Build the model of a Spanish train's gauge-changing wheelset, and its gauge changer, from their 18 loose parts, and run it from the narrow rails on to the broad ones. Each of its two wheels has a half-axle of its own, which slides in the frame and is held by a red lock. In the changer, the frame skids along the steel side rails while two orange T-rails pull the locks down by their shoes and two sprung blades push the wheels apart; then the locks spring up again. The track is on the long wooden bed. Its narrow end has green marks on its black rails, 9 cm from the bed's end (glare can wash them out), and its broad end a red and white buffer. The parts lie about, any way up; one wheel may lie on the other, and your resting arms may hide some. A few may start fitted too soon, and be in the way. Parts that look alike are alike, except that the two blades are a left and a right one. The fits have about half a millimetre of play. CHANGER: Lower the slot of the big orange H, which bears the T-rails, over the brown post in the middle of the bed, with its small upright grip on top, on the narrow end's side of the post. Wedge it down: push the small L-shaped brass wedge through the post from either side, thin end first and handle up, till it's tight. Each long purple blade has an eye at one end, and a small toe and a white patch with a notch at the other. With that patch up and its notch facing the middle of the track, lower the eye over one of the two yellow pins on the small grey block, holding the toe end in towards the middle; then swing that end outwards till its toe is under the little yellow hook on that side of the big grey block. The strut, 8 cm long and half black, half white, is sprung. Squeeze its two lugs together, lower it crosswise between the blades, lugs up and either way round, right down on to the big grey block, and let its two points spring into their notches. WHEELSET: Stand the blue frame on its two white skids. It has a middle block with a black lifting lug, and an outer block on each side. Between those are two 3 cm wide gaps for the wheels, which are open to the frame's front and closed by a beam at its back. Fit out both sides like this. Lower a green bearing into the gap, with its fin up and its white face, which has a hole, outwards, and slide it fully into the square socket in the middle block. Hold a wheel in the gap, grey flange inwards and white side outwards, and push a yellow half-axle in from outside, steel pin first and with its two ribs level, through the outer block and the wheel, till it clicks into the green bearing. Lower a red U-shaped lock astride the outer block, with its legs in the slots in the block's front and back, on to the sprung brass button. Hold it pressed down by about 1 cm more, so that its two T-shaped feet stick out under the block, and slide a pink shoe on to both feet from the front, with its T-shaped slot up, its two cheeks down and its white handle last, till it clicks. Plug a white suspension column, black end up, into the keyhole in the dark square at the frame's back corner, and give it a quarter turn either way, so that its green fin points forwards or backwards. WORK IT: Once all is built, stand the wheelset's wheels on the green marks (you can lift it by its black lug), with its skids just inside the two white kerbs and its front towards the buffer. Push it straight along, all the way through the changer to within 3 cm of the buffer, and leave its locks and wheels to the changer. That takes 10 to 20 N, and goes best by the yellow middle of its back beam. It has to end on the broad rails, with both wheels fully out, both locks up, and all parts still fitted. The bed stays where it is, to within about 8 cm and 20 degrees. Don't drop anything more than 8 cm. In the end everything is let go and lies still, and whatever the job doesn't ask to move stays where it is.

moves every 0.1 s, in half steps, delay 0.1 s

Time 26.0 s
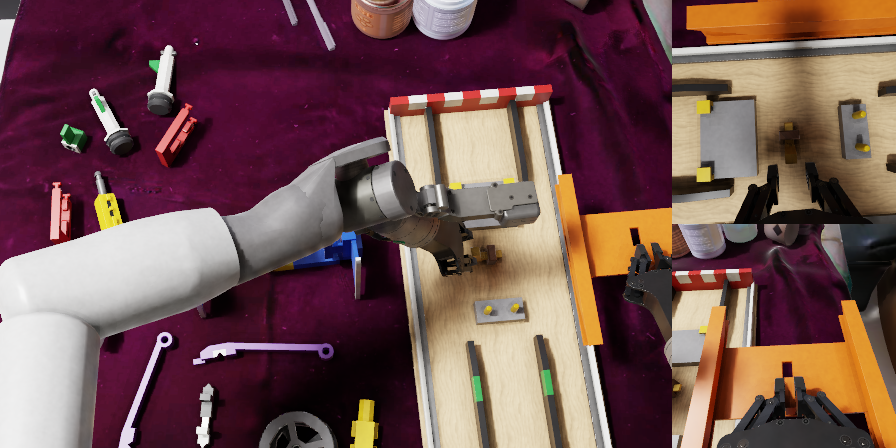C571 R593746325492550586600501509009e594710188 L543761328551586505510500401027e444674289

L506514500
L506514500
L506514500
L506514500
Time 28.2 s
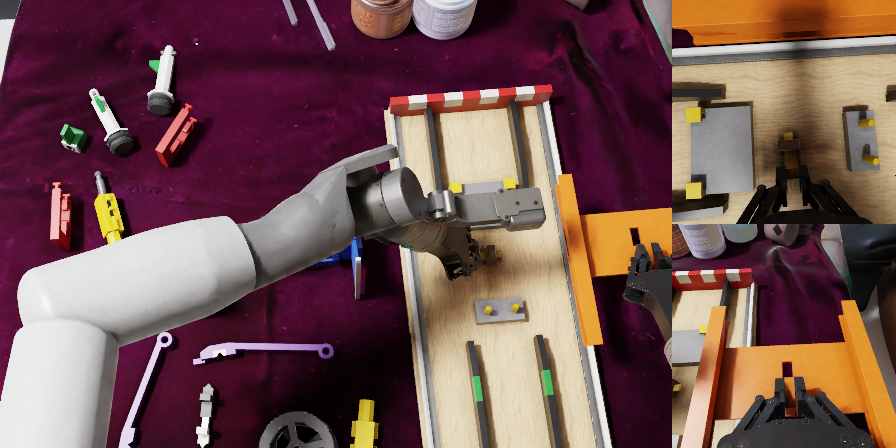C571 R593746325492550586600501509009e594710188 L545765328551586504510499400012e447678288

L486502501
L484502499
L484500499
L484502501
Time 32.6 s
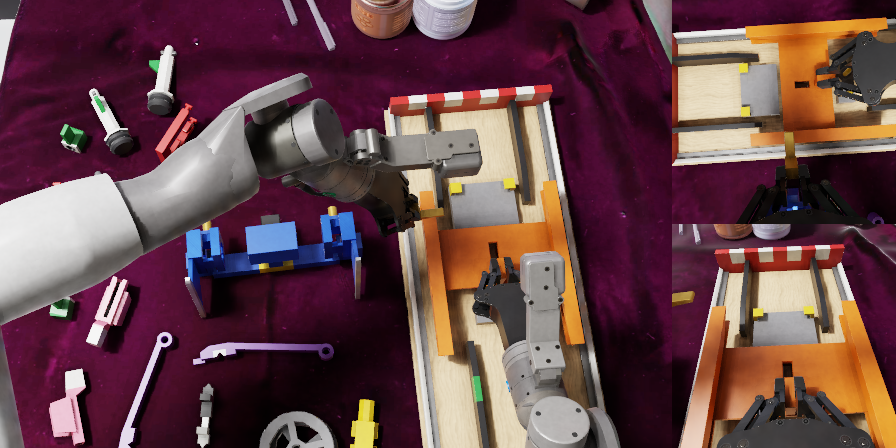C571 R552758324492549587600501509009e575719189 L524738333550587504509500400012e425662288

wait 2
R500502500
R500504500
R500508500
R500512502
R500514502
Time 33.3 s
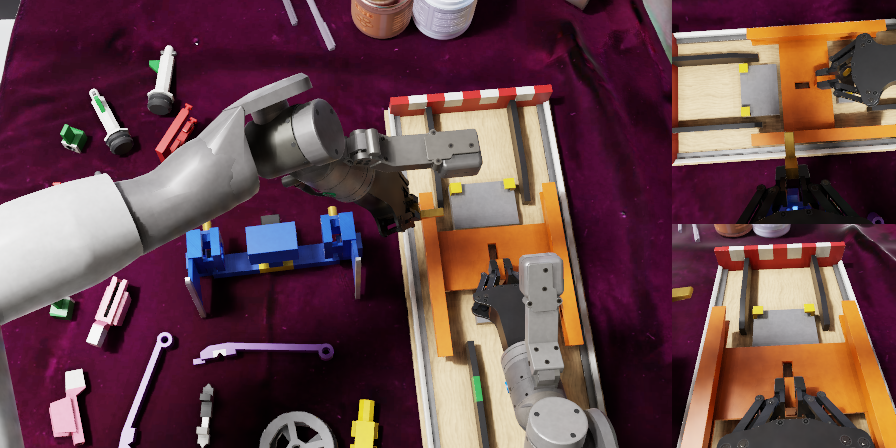C571 R552760324492550586600501509009e574719189 L524737333550587504509500400012e425662288

R500514500
R500514500
R500514500
R500514498
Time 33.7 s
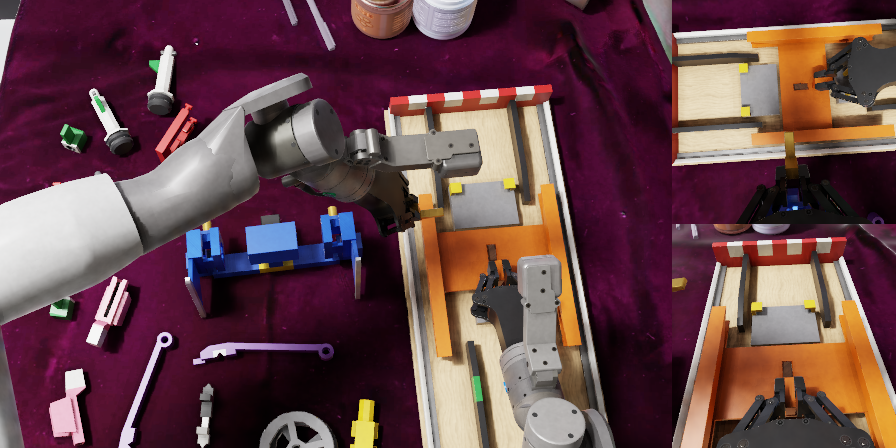C571 R552762324492549587600501509009e574719189 L524737333550587504509500400012e425662288

R500514498
R500516500
R500512500
R500504498
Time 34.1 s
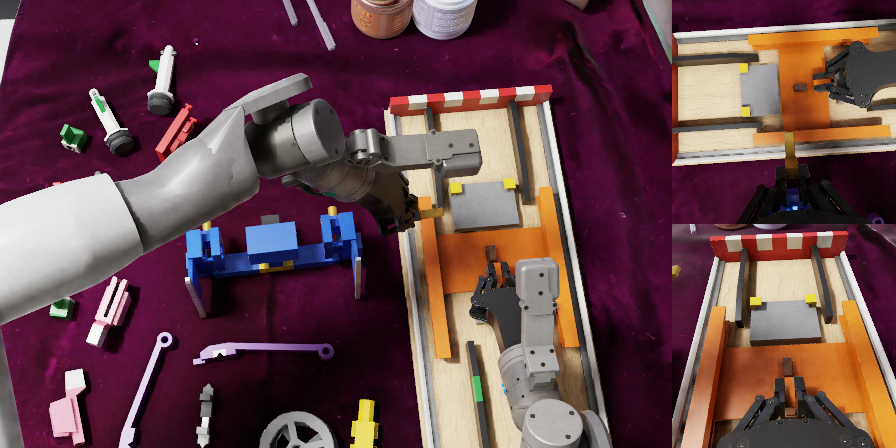C571 R552764324492549587600501509009e574719190 L524737333550587504509500400012e425662288

hold
hold
R500502500500500500517
R500502500500500500517
R500502500500500500514
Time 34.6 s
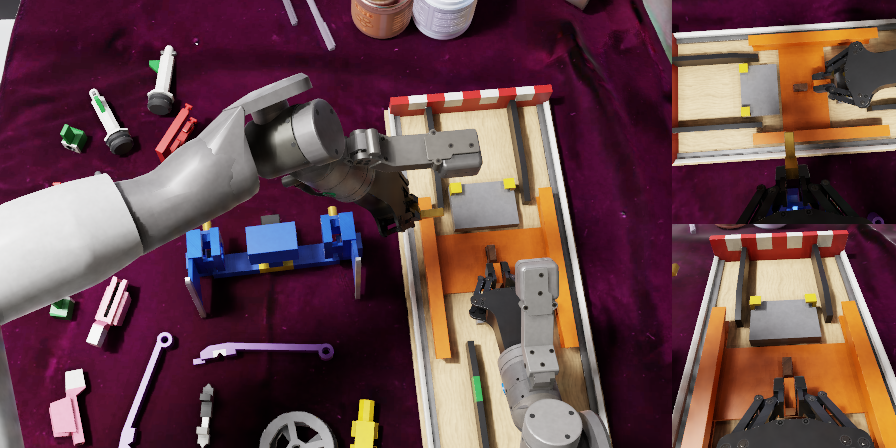C571 R552764325492549587600501509016e574719190 L524737333550587504509500400012e425662288

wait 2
R500504498
R500504498
R501490478 L518524495
R504478460498498500500 L537546488
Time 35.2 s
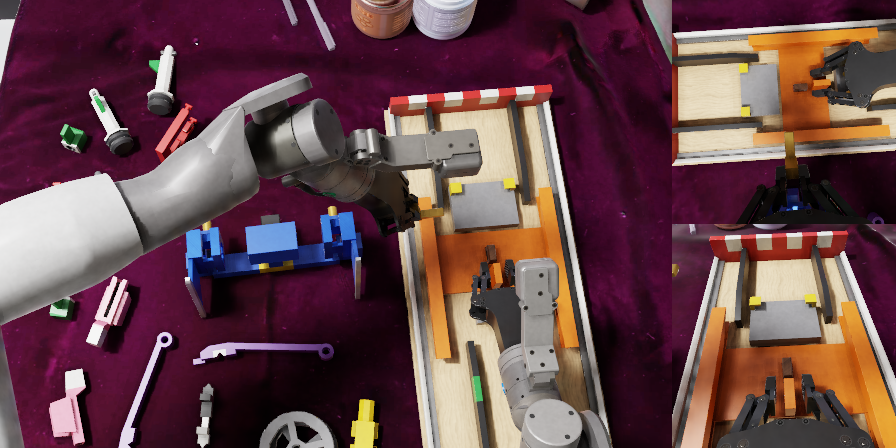C571 R552764324492549587600501509025e575719189 L524738333550586505509500400012e426663288

R506482466 L531540484498500502490
R514482465496488496500 L531542486
R517478455494476492500 L537550490
R523480458496480492500 L535548484
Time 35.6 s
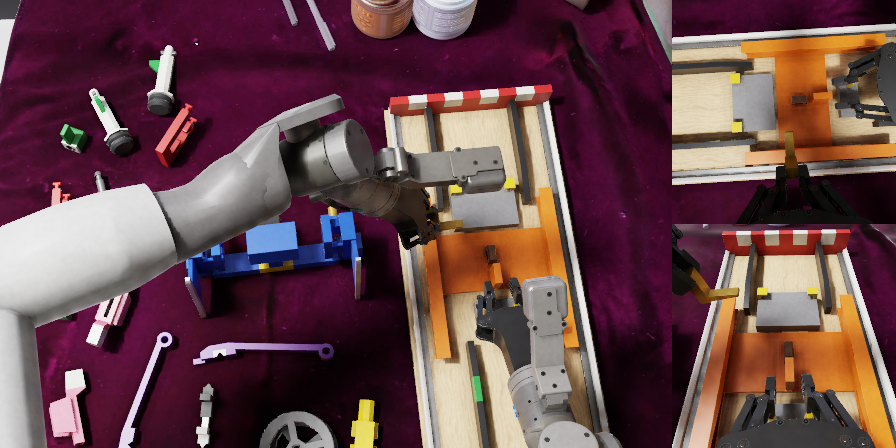C571 R553760316487551585599499515025e579715183 L532746331549587505510500400012e432667289

R526482460496480494500 L529548486500502504490
R528484462494480494500 L525550490
R530486468494484492500 L525546488e530536494
R521490477496488494500 L516536493e522530493
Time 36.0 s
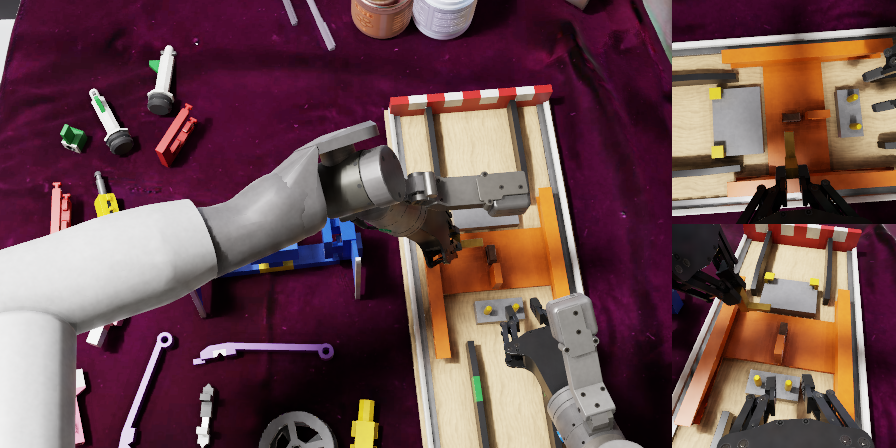C571 R558757309478555581595496529025e591707179 L538755329548588505508501400012e439673289

R517490479498488496500 L510528493
R515492481498488496500 L504524498
R515492485498492496500 L498524500
R511492487498494498500 L498520500
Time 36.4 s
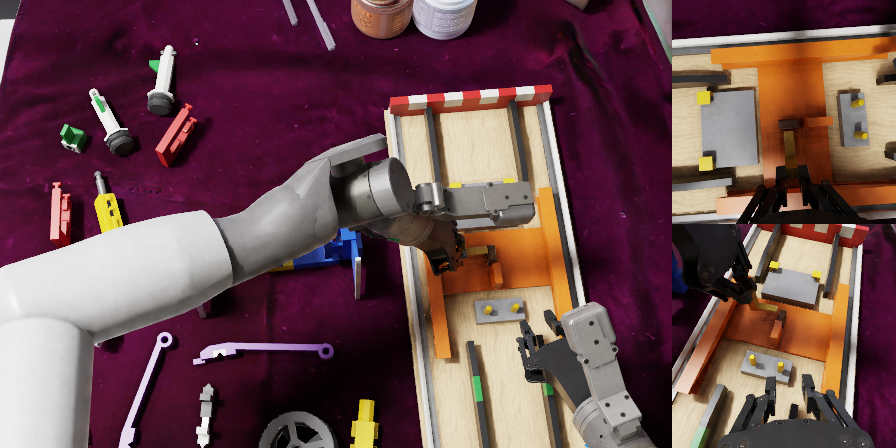C571 R561755305473557577593494537025e597701177 L540760328548587504509500400012e442677288

R509494489498494500500 L498518500
R509494489498494498500 L500518498
R509494489498494498500 L500518498
R507494490498494498500 L498516498
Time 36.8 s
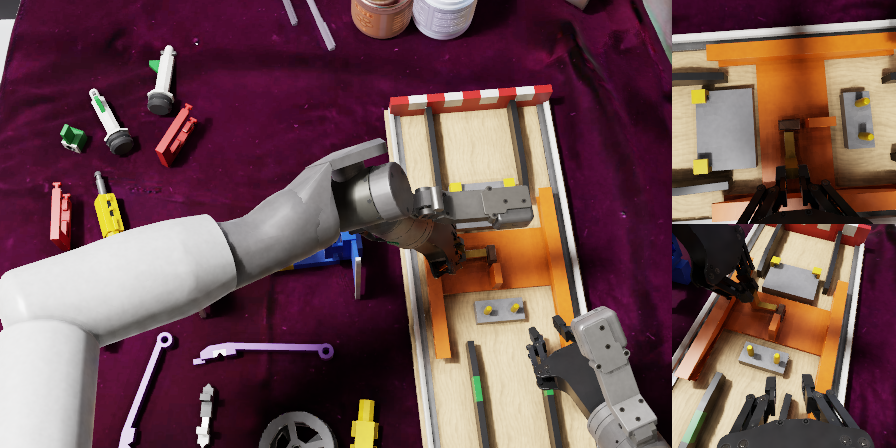C571 R563754303470559575591493541025e600698176 L540763328548587504509500400012e443678288

R504496494 L498512500
L498508500
L496508498
L496508498
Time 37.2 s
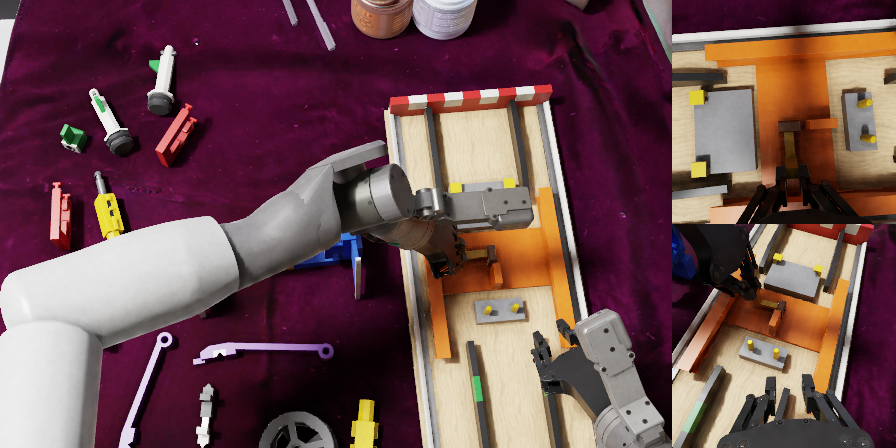C571 R564753301469559574590493543025e601697176 L541763328549587504509500400012e443678288

L496508498
L496508498
L496508498
L496508498
L496508498
L498504498500500502514
L500500500500500500512
L502504500500500498509
L502508500
L502510498
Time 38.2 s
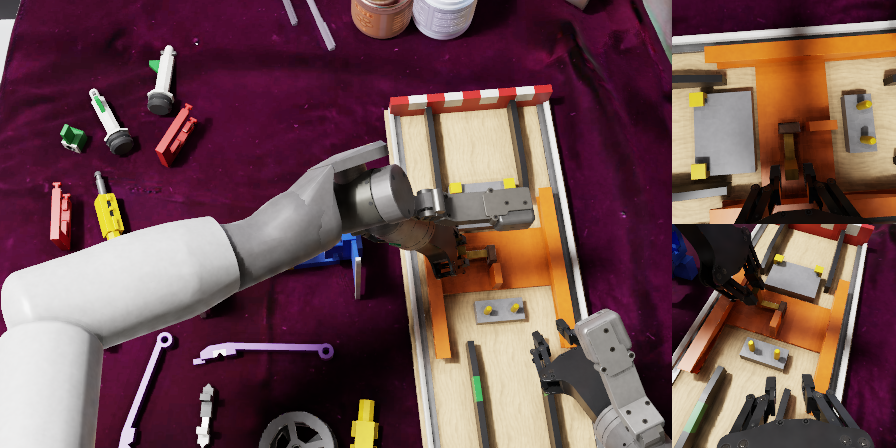C571 R564753301469559574590493543025e601697176 L541764328549587504509500400022e444679288

L504510498500500498500
L502508498
L498506500
hold
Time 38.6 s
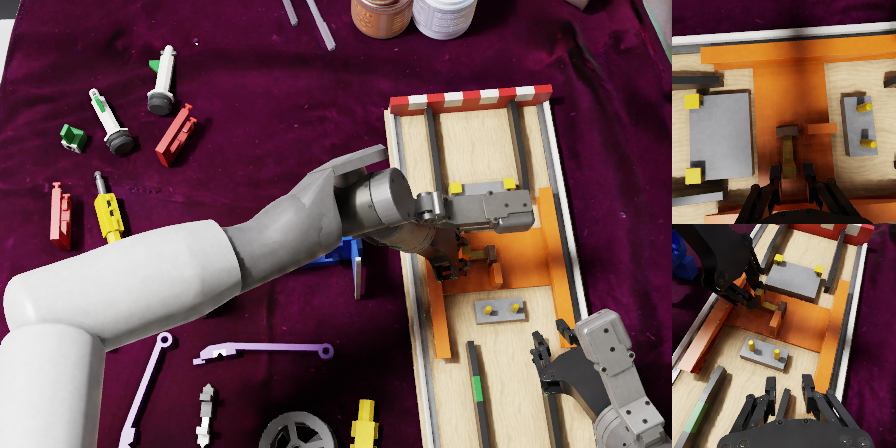C571 R564753301469559574590493543025e601697176 L542765327550587504509500400022e444680287

hold
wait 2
L500502500500500500478
L500502500500500500478
L500502500500500500488
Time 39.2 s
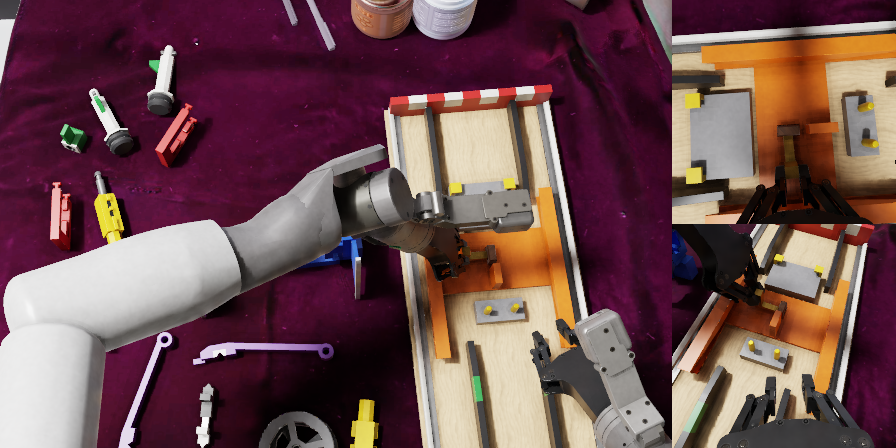C571 R564753301469559574590493543025e601697176 L542765328550587504509500400013e444680287

L500500500500500500490
L500500500500500500490
L498502498500500500490
L498502498
L500500500
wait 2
L502500500
L506500500498500502490
L512500499
L518502501
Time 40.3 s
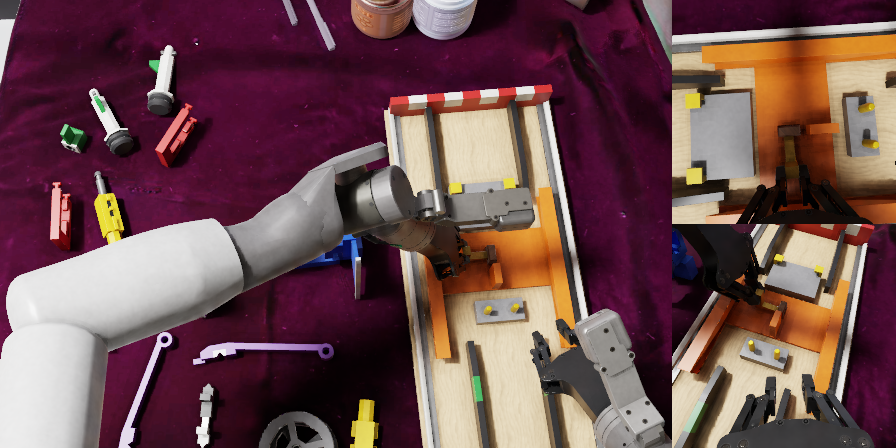C571 R564753301469559574590493543025e601697176 L542765328549587504509499400012e445680287

L500500500
L500500500500500500490
L506498500
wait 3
L496500498
L490500499
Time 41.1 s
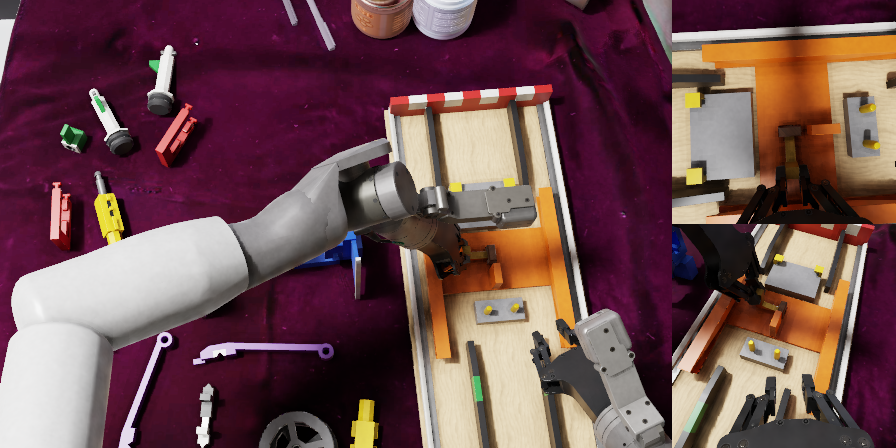C571 R564753301469559574590493543025e601697176 L542765328548587503509498400012e446679288

L490500499
L496500498
hold
hold
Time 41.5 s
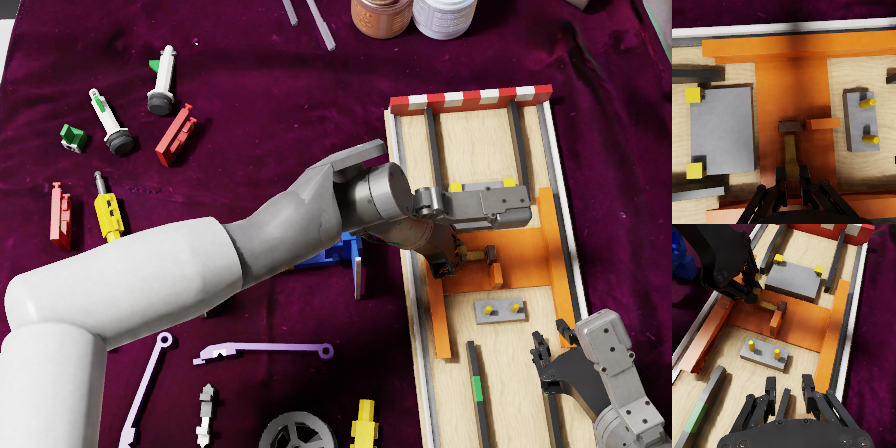C571 R564753301469559574590493543025e601697176 L541765328549587503509498400012e444679288

hold
L504498498502502498490
L508498496504502498490
L512500497
L518500499
L520500501
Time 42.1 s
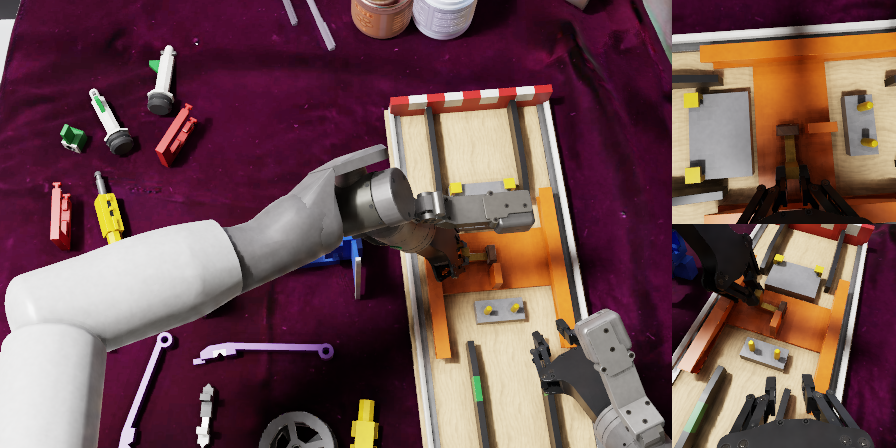C571 R564753301469559574590493543025e601697176 L542765328549587504509500400012e445680287

L522500499
L520500499
L518500499
L514500499
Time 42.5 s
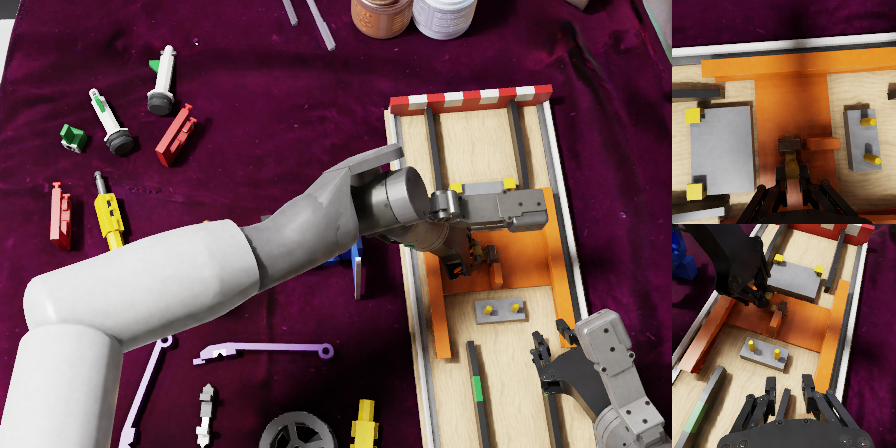C571 R564753301469559574590493543025e601697176 L546765328549587504509500400012e448680287

L514500499
L514502499
L514502499
L510500499500500496490
